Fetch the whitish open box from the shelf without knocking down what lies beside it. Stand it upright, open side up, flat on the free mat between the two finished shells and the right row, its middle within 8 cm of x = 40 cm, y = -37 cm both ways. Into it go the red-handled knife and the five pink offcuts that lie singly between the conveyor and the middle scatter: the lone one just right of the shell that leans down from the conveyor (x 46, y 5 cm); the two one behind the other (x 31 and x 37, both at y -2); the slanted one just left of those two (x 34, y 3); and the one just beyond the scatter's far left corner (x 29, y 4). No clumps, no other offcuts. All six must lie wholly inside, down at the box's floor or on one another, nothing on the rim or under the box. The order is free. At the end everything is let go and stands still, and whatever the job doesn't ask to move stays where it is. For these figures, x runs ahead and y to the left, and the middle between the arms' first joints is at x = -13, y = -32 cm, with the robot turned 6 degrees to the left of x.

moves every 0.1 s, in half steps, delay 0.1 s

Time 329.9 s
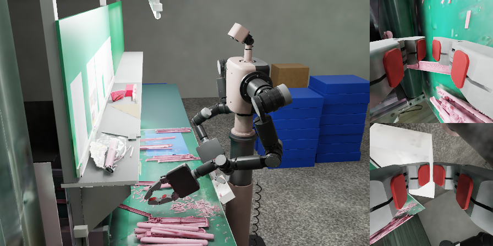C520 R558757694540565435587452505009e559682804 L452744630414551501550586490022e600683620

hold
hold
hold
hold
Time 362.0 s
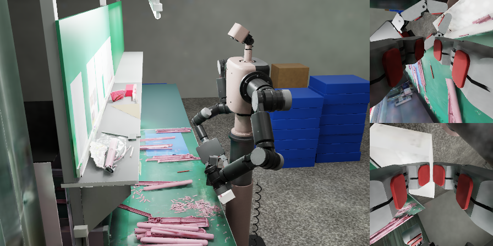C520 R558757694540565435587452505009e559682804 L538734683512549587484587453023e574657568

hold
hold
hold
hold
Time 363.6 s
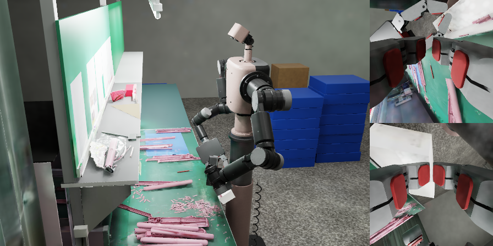C520 R558757694540565435587452505009e559682804 L538734683512549587484587453021e574657568

hold
hold
hold
hold
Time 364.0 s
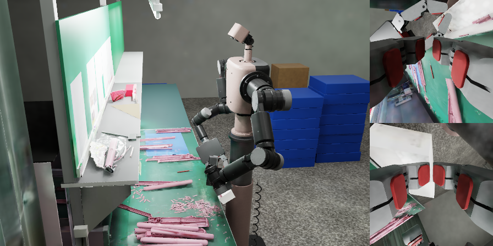C520 R558757694540565435587452505009e559682804 L538734682512549587484587453021e574657568

hold
hold
hold
hold
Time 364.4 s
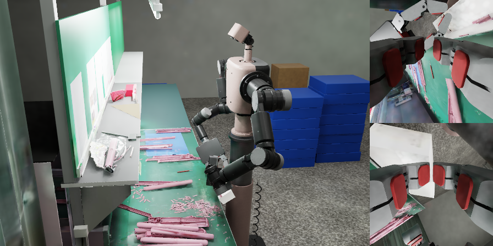C520 R558757694540565435587452505009e559682804 L538734682512549587484587453022e574657568

hold
hold
hold
hold
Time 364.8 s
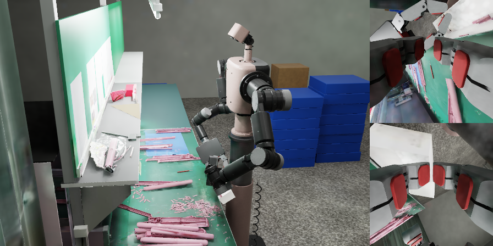C520 R558757694540565435587452505009e559682804 L538734682512549587484587453024e574657568

hold
hold
hold
hold
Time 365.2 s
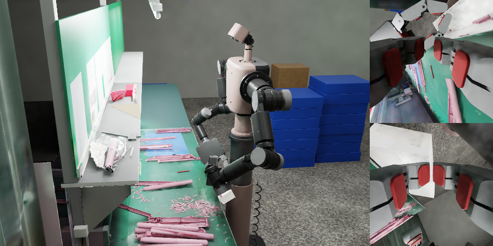C520 R558757694540565435587452505009e559682804 L538734682512549587484587453024e574657568

hold
hold
hold
hold
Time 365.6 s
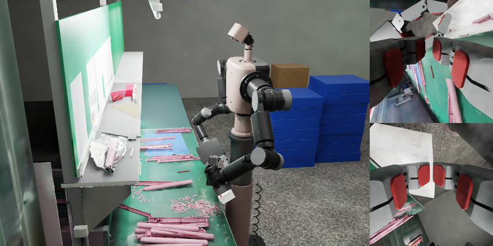C520 R558757694540565435587452505009e559682804 L538734682512549587484587453022e574657568

hold
hold
hold
hold
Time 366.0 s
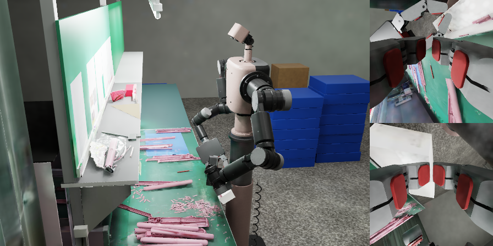C520 R558757694540565435587452505009e559682804 L538734682512549587484587453022e574657568

hold
hold
hold
hold
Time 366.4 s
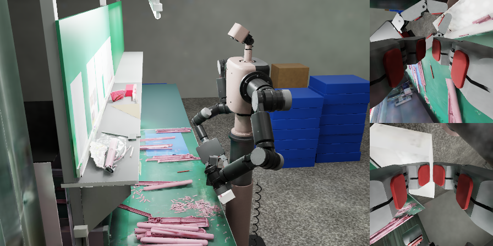C520 R558757694540565435587452505009e559682804 L538734682512549587484587453021e574657568

hold
hold
hold
hold
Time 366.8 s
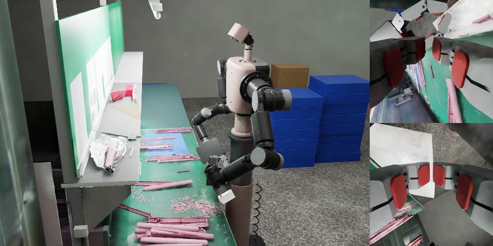C520 R558757694540565435587452505009e559682804 L538734682512549587484587453021e574657568

hold
hold
hold
hold
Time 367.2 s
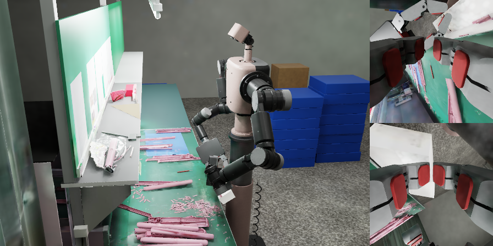C520 R558757694540565435587452505009e559682804 L538734682512549587484587453023e574657568

hold
hold
hold
hold
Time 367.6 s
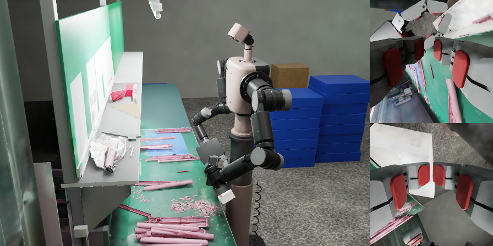C520 R558757694540565435587452505009e559682804 L538734682512549587484587453023e574657568

hold
hold
hold
hold
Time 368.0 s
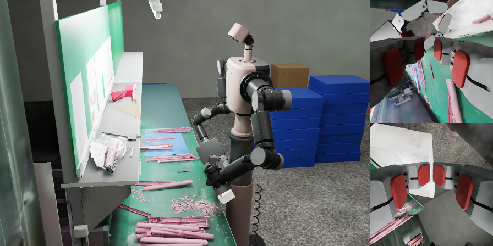C520 R558757694540565435587452505009e559682804 L538734682512549587484587453024e574657568

hold
hold
hold
hold
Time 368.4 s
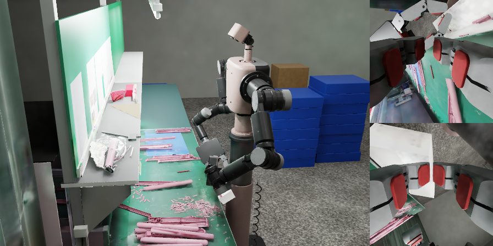C520 R558757694540565435587452505009e559682804 L538734682512549587484587453024e574657568

hold
hold
hold
hold
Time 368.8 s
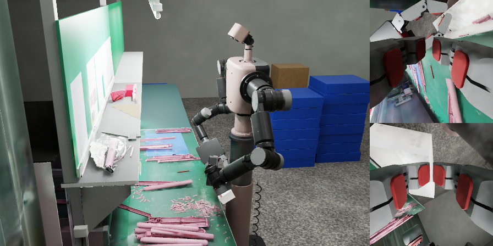C520 R558757694540565435587452505009e559682804 L538734682512549587484587453022e574657568

hold
hold
hold
hold
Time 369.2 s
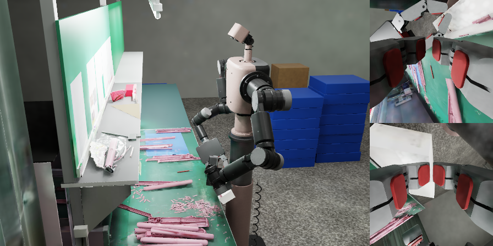C520 R558757694540565435587452505009e559682804 L538734682512549587484587453021e574657568

hold
hold
hold
hold
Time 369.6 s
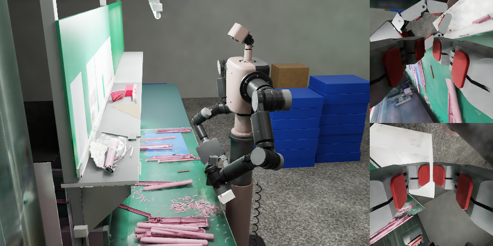C520 R558757694540565435587452505009e559682804 L538734682512549587484587453021e574657568

hold
hold
hold
hold
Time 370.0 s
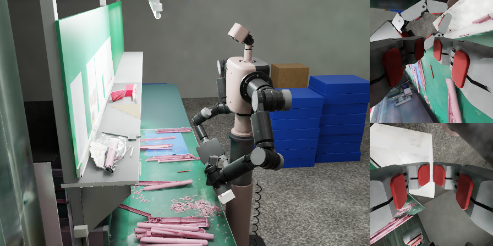C520 R558757694540565435587452505009e559682804 L538734682512549587484587453024e574657568

hold
hold
hold
hold
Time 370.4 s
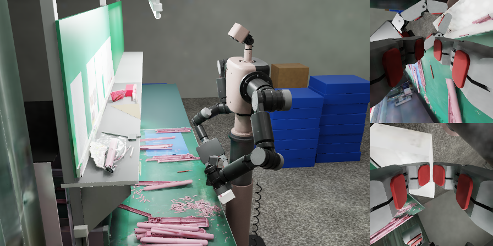C520 R558757694540565435587452505009e559682804 L538734682512549587484587453024e574657568

hold
hold
hold
hold
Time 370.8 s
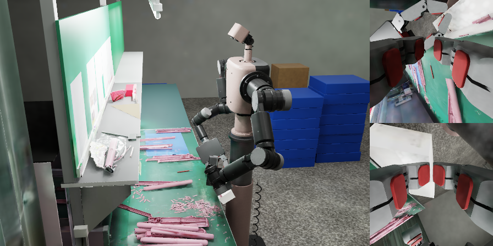C520 R557757694540565435587452505009e559682804 L538734682512549587484587453024e574657568

hold
hold
hold
hold
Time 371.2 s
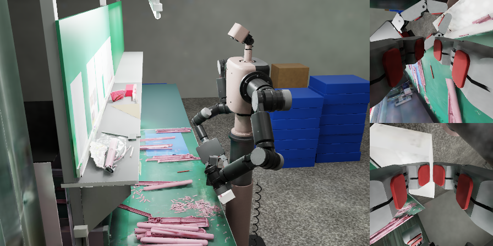C520 R557757694540565435587452505009e559682804 L538734682512549587484587453024e574657568

hold
hold
hold
hold
